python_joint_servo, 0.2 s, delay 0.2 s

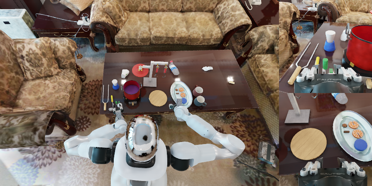R joints -15 18 -34 121 109 -26 52, 478 -272 190, 58 0 -82, 0 -100 0, 39. L joints 47 -42 26 -120 -62 -2 -77, 462 243 149, 82 29 -50, 33 -94 0, 39. Camera -91 8 1405, 48 2 -87, 6 -100 1
right.servo_j([-0.259, 0.319, -0.585, 2.115, 1.899, -0.448, 0.912])
right.gripper.move(0.039)
left.servo_j([0.814, -0.737, 0.453, -2.086, -1.085, -0.040, -1.336])
left.gripper.move(0.039)

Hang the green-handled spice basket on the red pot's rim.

right.gripper.move(0.040)
left.servo_j([0.801, -0.785, 0.400, -1.934, -1.096, -0.034, -1.217])
left.gripper.move(0.040)
